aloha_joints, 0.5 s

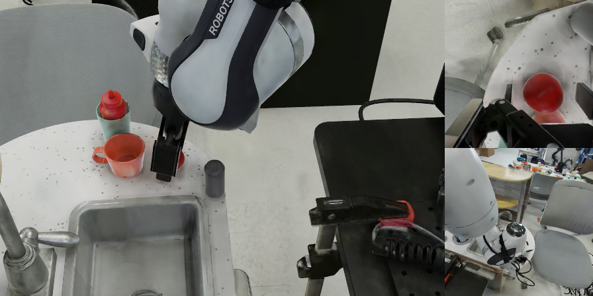R joints -38 60 5 -105 1 174 -26, 530 -335 20, 17 -3 -98, 21 98 0, 71. Camera 481 287 700, -3 -68 -73, -100 4 0
[-0.667, 1.048, 0.082, -1.826, 0.022, 3.039, -0.447, 0.81]

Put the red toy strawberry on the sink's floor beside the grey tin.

[-0.659, 1.050, 0.076, -1.826, 0.022, 3.050, -0.437, 0.10]
